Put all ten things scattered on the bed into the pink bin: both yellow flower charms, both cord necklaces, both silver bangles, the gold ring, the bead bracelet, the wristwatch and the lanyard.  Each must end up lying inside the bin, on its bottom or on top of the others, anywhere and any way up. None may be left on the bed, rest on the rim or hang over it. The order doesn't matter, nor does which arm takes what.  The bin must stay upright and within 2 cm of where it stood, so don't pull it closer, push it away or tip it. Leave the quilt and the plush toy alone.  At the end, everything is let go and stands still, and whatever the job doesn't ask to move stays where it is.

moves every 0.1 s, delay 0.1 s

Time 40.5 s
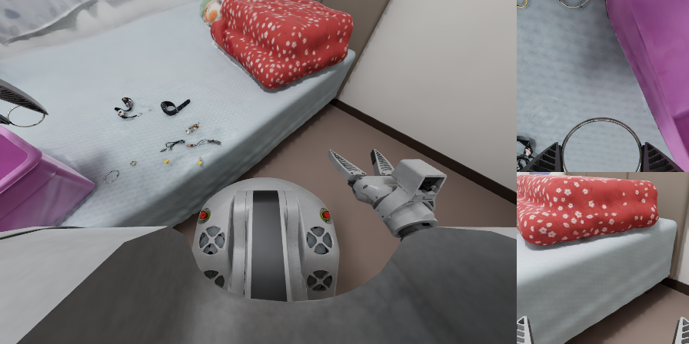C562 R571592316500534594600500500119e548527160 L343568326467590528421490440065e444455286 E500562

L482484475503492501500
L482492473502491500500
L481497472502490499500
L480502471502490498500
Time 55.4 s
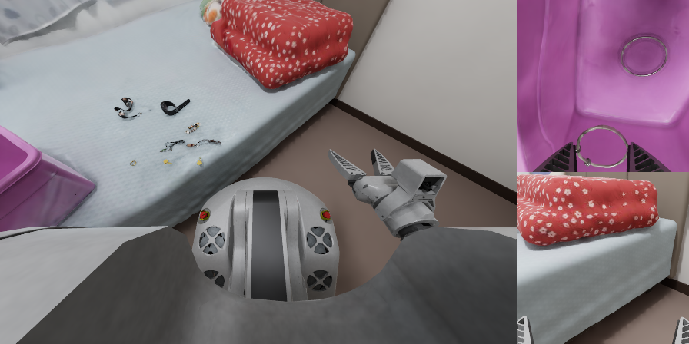C562 R571592316500534594600500500119e548527160 L315578304450582526465508407042e425454278 E500562

L482534498499511501500e469524512
L483534499498511501500e471527514
L485536499497511501500
L485536500498510502500
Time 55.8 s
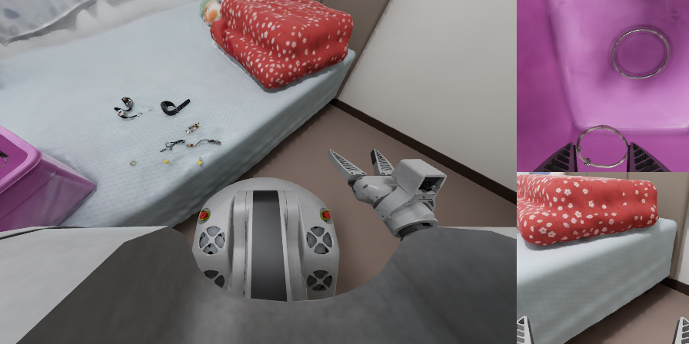C562 R571592316500534594600500500119e548527160 L309591304454583533450506414042e412463281 E500562

L487536501498509502500
L489533503498508501500
L492522501499505501500e488522510
L494518501499505501500e491519510
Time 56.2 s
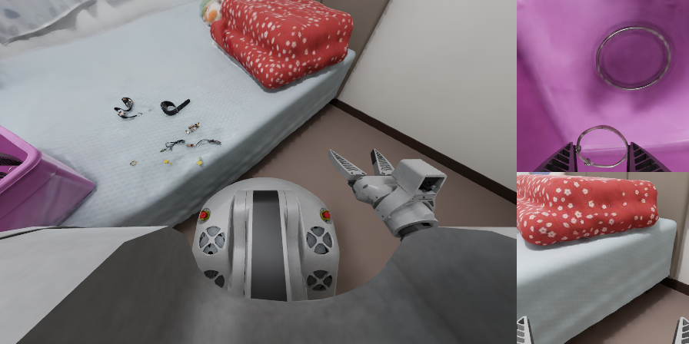C562 R571592316500534594600500500119e548527160 L304604305457583536440504420042e403473283 E500562

L494518501498505502500
L494517501498504501500
L495514501499504501500
L496510501500503501500
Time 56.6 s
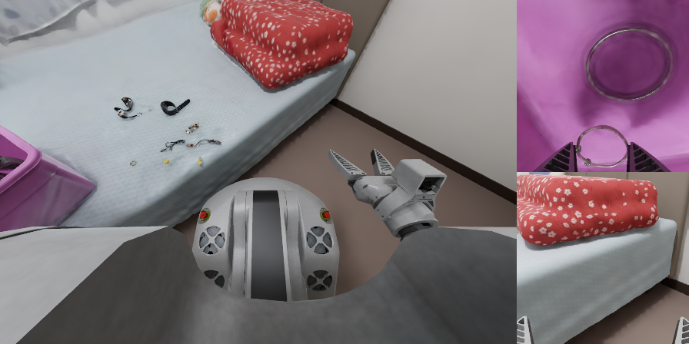C562 R571592316500534594600500500119e548527160 L302610306457583537436501423042e400480285 E500562

L497508501
L498506502499502501500
L498506501
L497505501499502501500
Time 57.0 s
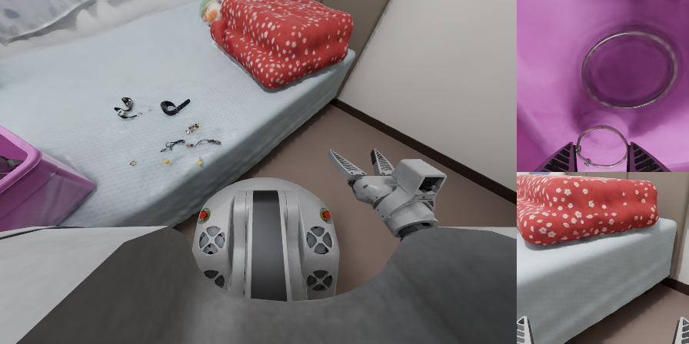C562 R571592316500534594600500500119e548527160 L302614307458582538434501425042e398483286 E500562

L497505500
L497504501
L498503501500502501500
L498502500500502501522
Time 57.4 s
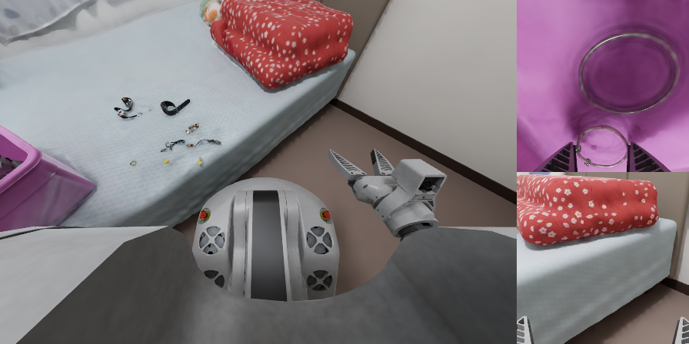C562 R571592316500534594600500500119e548527160 L301616307458582538433500426042e397484286 E500562

L498502500500501500522
L499500500500500500513
L500500499
hold
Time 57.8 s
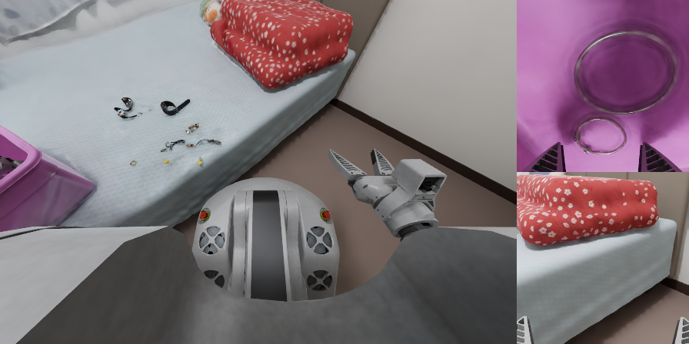C562 R571592316500534594600500500119e548527160 L301616307458582539432500426062e397485286 E500562

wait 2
L504485496499501500500
L509470492498502499500
L515456493498502498500
L517449493498502497500
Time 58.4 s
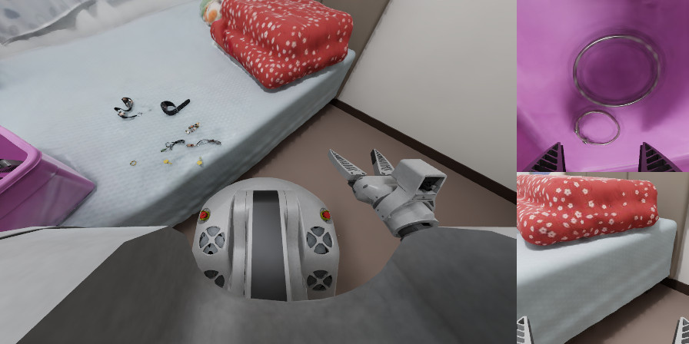C562 R571592316500534594600500500119e548527160 L303609304460584537432499427062e400480286 E500562

L520445495497502497500e533471508
L521445497497502498500e536475510
L523446498497502498500
L524448499497503498500
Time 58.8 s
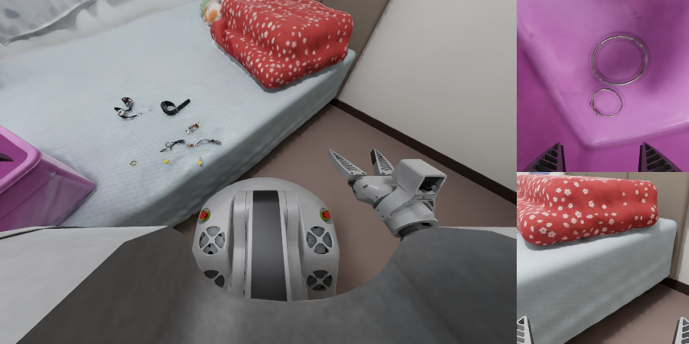C562 R571592316500534594600500500119e548527160 L311588301464587534430499429062e412469288 E500562

L528451506497503498500
L532454510496502497500e540485507
L531466513496501498500e537491509
L527476515495501499500
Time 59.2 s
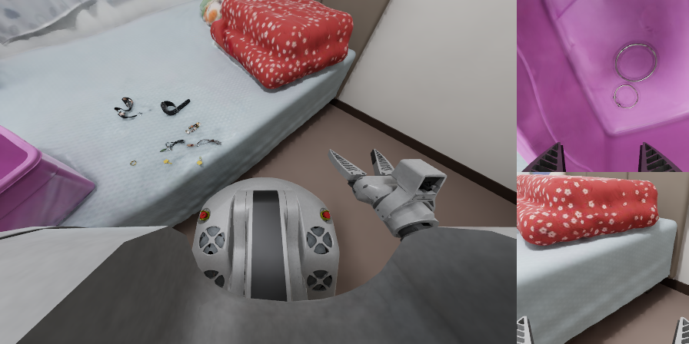C562 R571592316500534594600500500119e548527160 L323570303469590531428499431062e426461289 E500562

L529486518495502498500
L528490520496502499500
L528494521496502499500
L528497520495502498500
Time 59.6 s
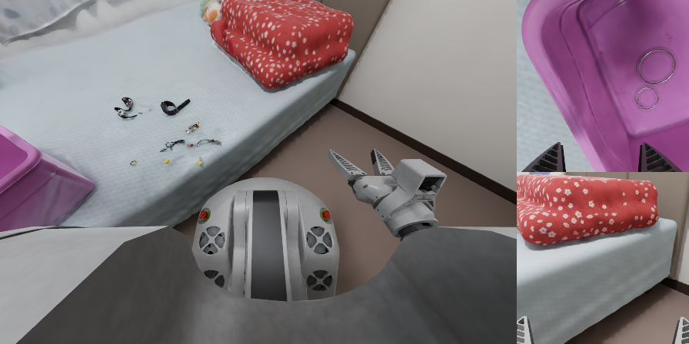C562 R571592316500534594600500500119e548527160 L335565310472592526426497433062e438460293 E500562

L527500521495502498500e520503506
L528502522496502498500e519503505
L527506520496501498493
L526510518495501498493
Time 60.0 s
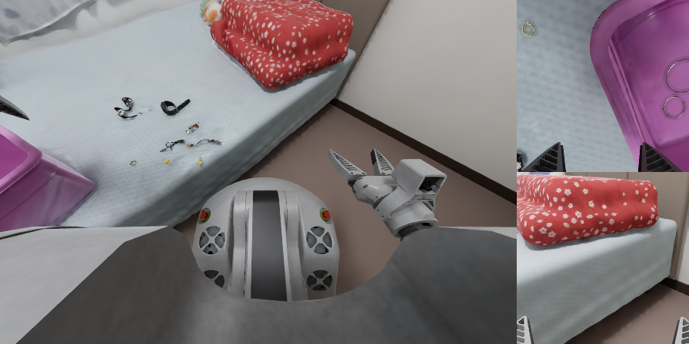C562 R571592316500534594600500500119e548527160 L347566318476595521424495435060e446462296 E500562

L525516515495501497494
L524519513495501497500e506507507
L522524510495501496495e502508507
L520526508496500495500
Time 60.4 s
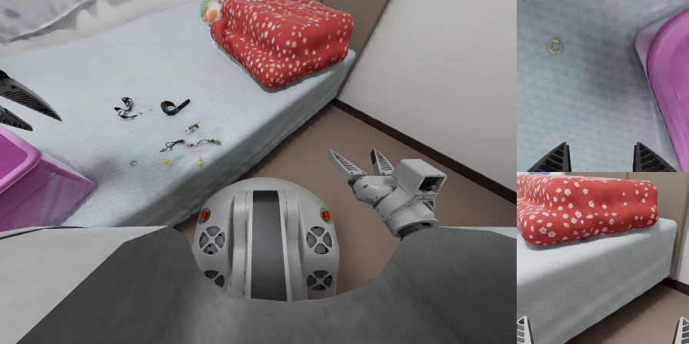C562 R571592316500534594600500500119e548527160 L357573325480597515423494437051e450466300 E500562

L517530504496500495500
L516532502495500495500
L515533501495500495496
L515533501496500495500
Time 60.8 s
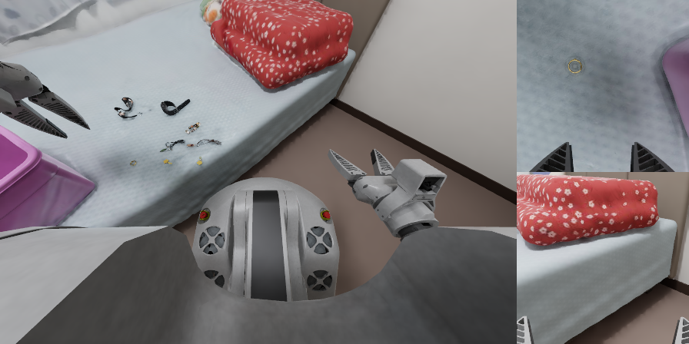C562 R571592316500534594600500500119e548527160 L365584327488599510422496438047e449472304 E500562

L514534499496500495500
L513531499496499496500
L508521498497499497500
L506517498497500498500
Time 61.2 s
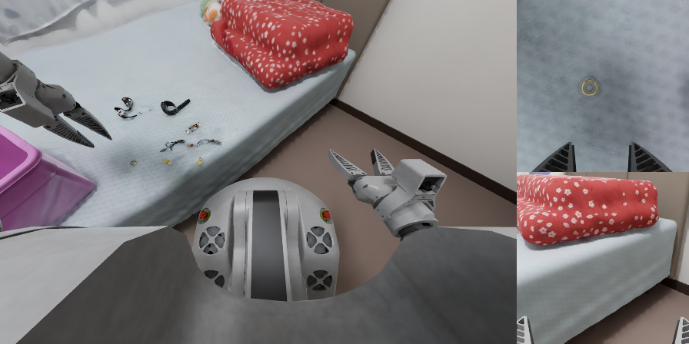C562 R571592316500534594600500500119e548527160 L370596327494600505422498437044e447478309 E500562

L506517499498500498500
L507517500498500498500
L505513500498500498500
L504510500
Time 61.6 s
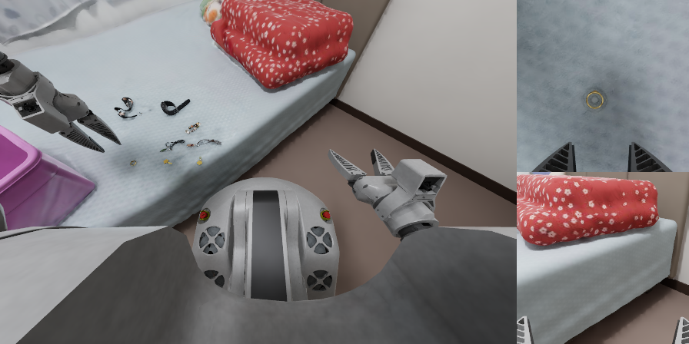C562 R571592316500534594600500500119e548527160 L373602327496600502422498438044e446481311 E500562

L503509499
L502508499499500499500
L502507500
L502506500
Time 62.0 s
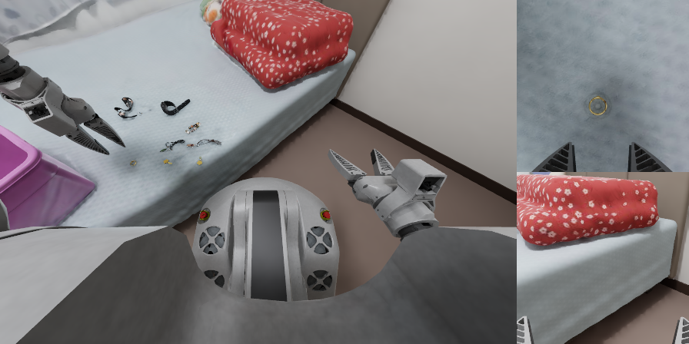C562 R571592316500534594600500500119e548527160 L374605327498600501422499438044e445483312 E500562

L503506500500500499500
L502506500499500498500
L502505500
L501503499
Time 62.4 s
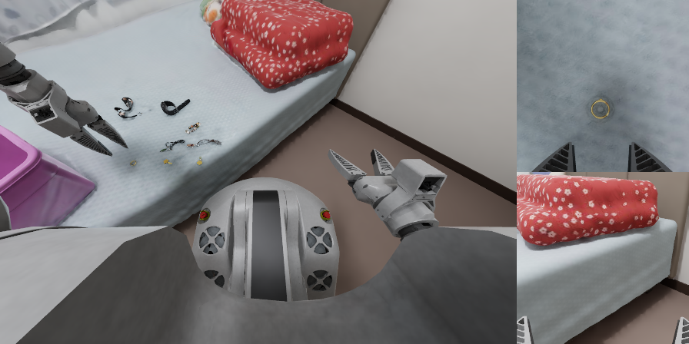C562 R571592316500534594600500500119e548527160 L374607327499600500422499438044e444485312 E500562

hold
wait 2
L506504493
L512508487
L511514489
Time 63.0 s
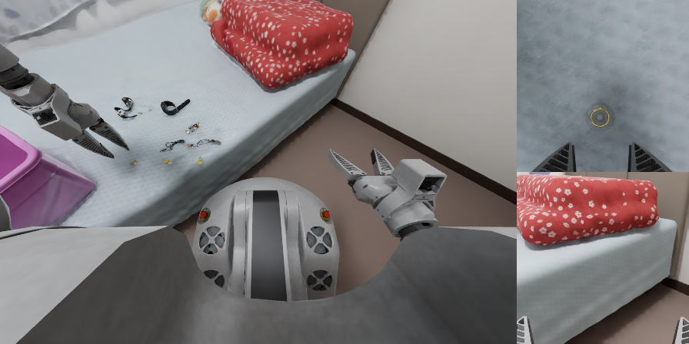C562 R571592316500534594600500500119e548527160 L376609325500600499422500438044e444485313 E500562

L507516493
L504516493
L502509496
L500509499
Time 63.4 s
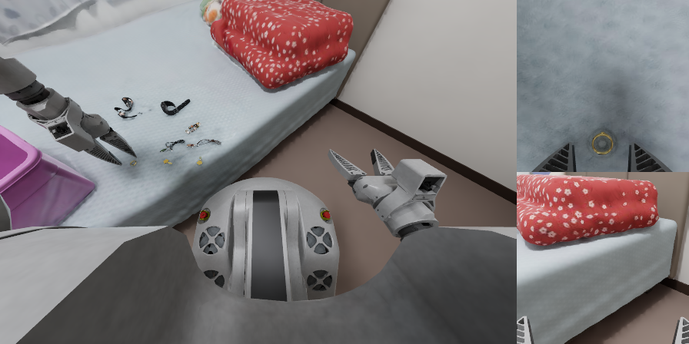C562 R571592316500534594600500500119e548527160 L379614322500600500422500438044e447485313 E500562

L499510501
L499510499
L499508499
L500507499
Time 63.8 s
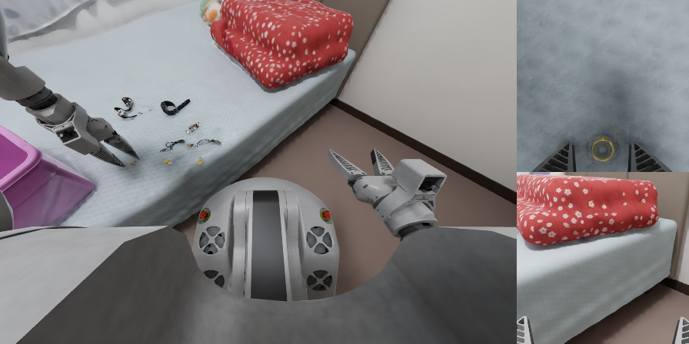C562 R571592316500534594600500500119e548527160 L379617322500600500422500438044e446487314 E500562

L500507500
L499504500
L499504500500499501491
L499505500501500501491
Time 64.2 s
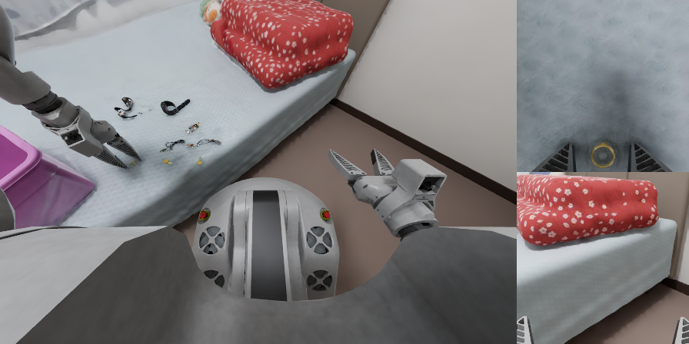C562 R571592316500534594600500500119e548527160 L379620321500600500422500438041e446488314 E500562

L499504500500500500493
L499503500
L500502500500500500495
L500502500
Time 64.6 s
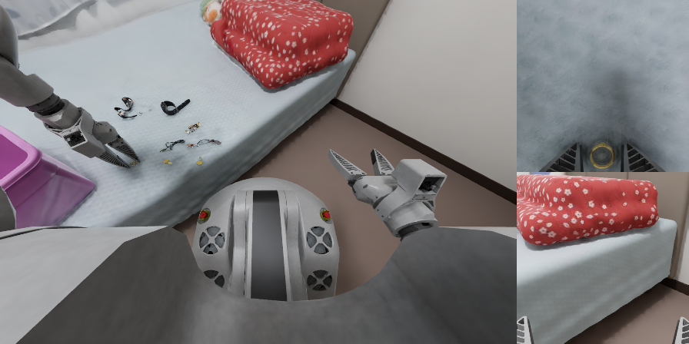C562 R571592316500534594600500500119e548527160 L379621322500600500422500438031e446489315 E500562

L500502500500500500483
L500500499500500500485e503503501
L500500500500500500494
L500500500500500501495
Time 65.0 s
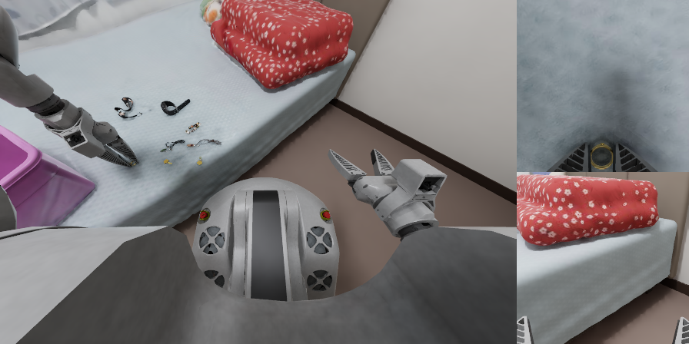C562 R571592316500534594600500500119e548527160 L379621322500600500422500438018e446490315 E500562

L499500500500500501495
L499500500500500500505
hold
hold
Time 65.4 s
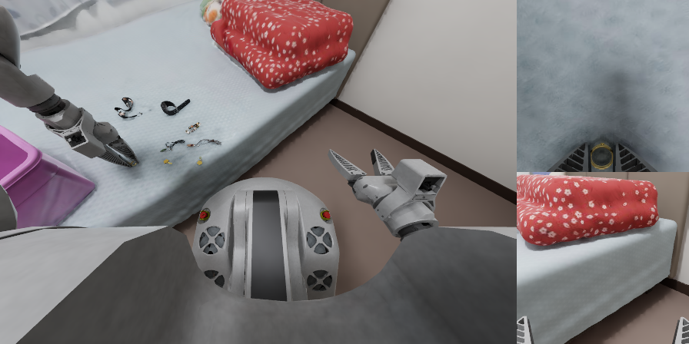C562 R571592316500534594600500500119e548527160 L380621322500600500422500438018e447490315 E500562

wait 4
L500494500
L500488500
L500474501501499501500
L499463502
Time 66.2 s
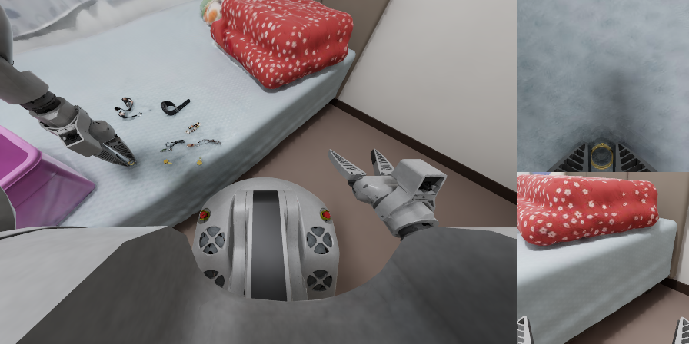C562 R571592316500534594600500500119e548527160 L379617321499600500422499437018e448488314 E500562

L494452502502497505500
L487446503503494508500
L482444501505493509500
L480445499506494508500
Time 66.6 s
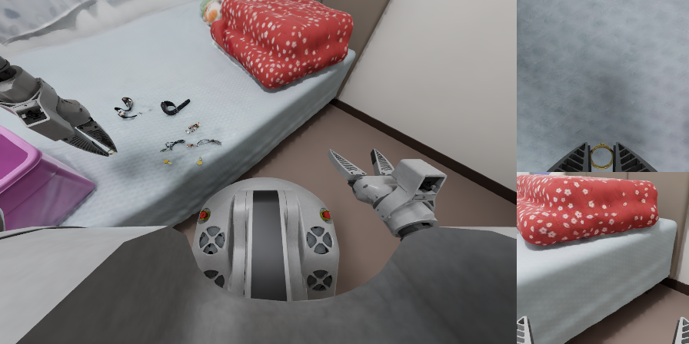C562 R571592316500534594600500500119e548527160 L374599321491600502426495433018e453479309 E500562

L478447497506494507500
L475448495505494507500
L471452491505493507500
L467456490506493507500
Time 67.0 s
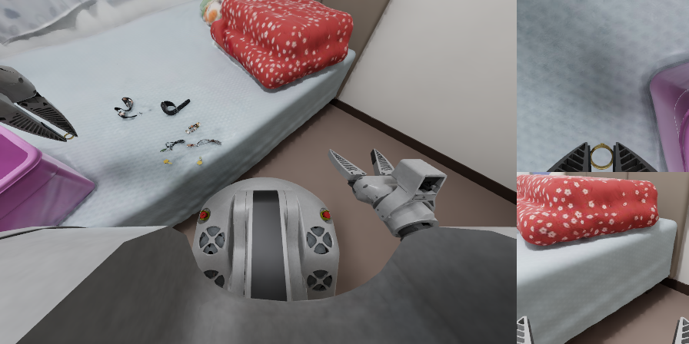C562 R571592316500534594600500500119e548527160 L364578319481598509433493426018e455470303 E500562

L469468488505493505500e489483486
L472479487504494504500
L471487485503494503500
L469492484503494503500
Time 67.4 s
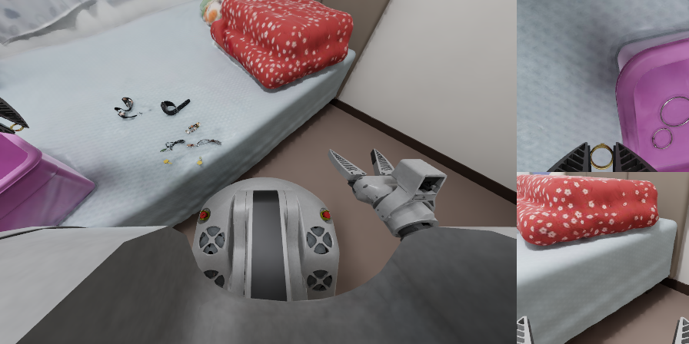C562 R571592316500534594600500500119e548527160 L351566314472595512441493419018e451465298 E500562

L468499483503493503500
L469503484503493503500
L469508484502494502500
L469512485502494502500
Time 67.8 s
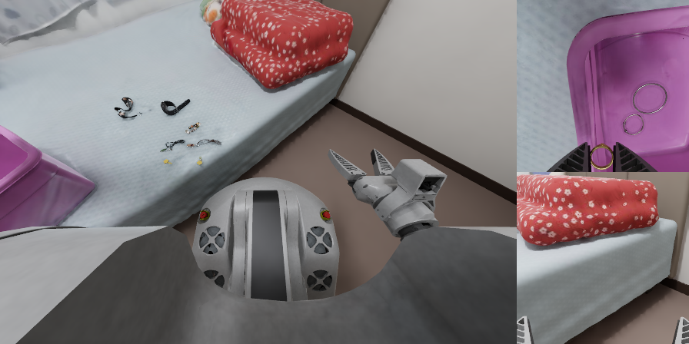C562 R571592316500534594600500500119e548527160 L339565307467594513449494414018e444464298 E500562

L470517486502494502500
L472520487501494501500
L473523488501494501500e474520510
L473526489501494501500e474522511
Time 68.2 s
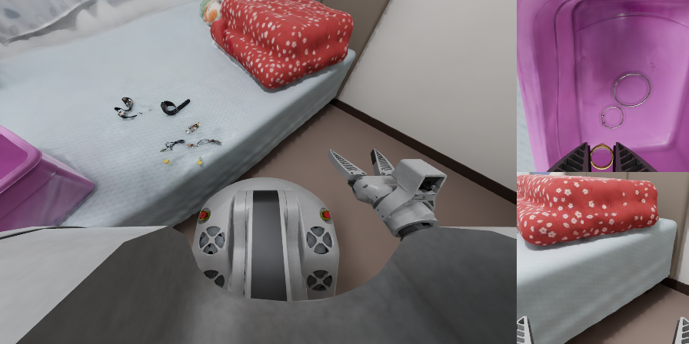C562 R571592316500534594600500500119e548527160 L327571302464592513457496410018e434468299 E500562

L475528491501495500500
L475528491501495500500
L476529491500495500500
L478531492500495500500e477527507
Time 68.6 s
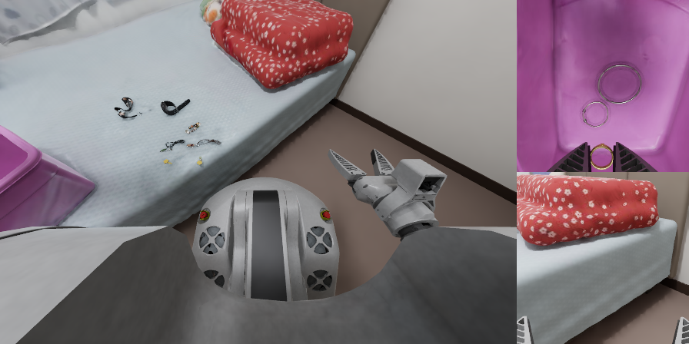C562 R571592316500534594600500500119e548527160 L317582299463592512463497407018e424476302 E500562

L478531493501495500500e478528506
L479531492500495500500
L479531493500495500500
L479532493500496500500
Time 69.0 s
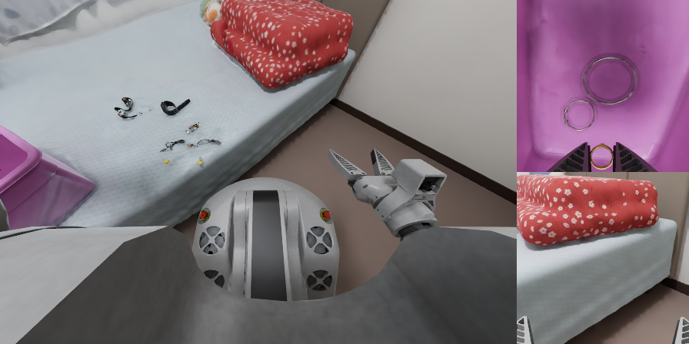C562 R571592316500534594600500500119e548527160 L308593297462592510470498405018e415486303 E500562

L480532493501496499500
L482530493501496499500
L489520495500497499500e487520499
L492517496500497500500e491519500
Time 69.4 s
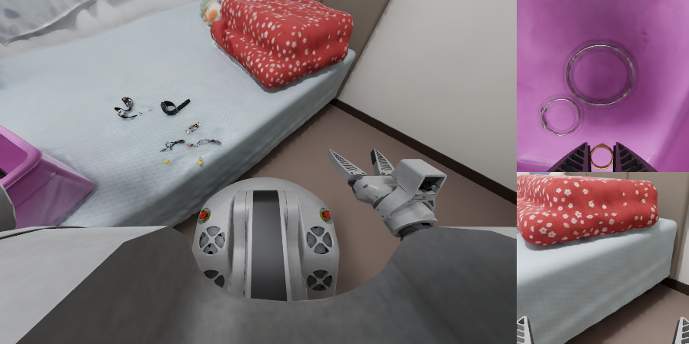C562 R571592316500534594600500500119e548527160 L300604295462592509475499403018e407495302 E500562

L492517497
L492517496500498500500
L492513497
L495510498
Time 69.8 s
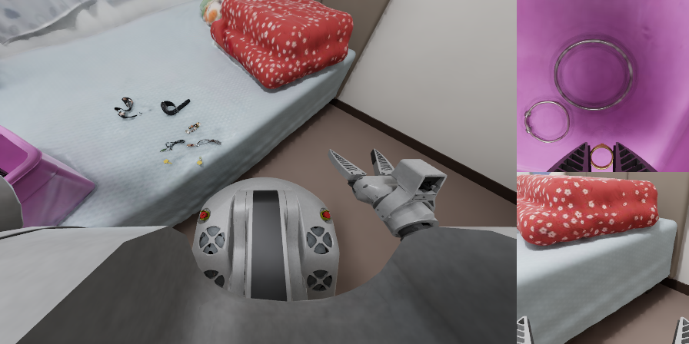C562 R571592316500534594600500500119e548527160 L297610294461592509477500403018e403500302 E500562

L496508499
L496507500500499500500
L496506500
L498506499
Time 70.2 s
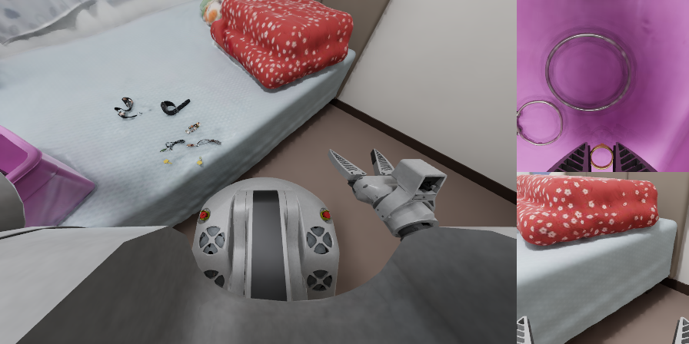C562 R571592316500534594600500500119e548527160 L295613293461592508478499402018e402503301 E500562

L499506499500499499500
L498506500
L499504500
L501504500501499500522
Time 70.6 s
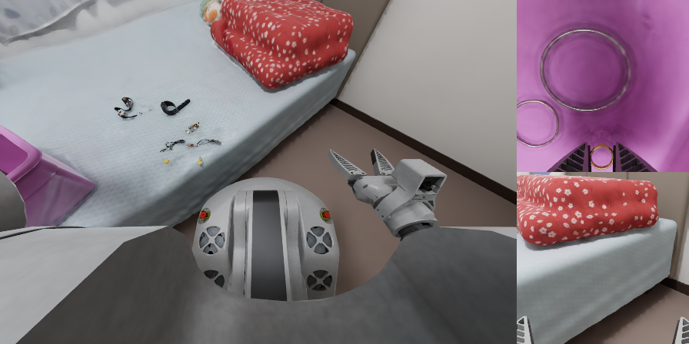C562 R571592316500534594600500500119e548527160 L294615293461592508478499402018e400504300 E500562

L502504501501499500522
L501503501500499500513
hold
hold
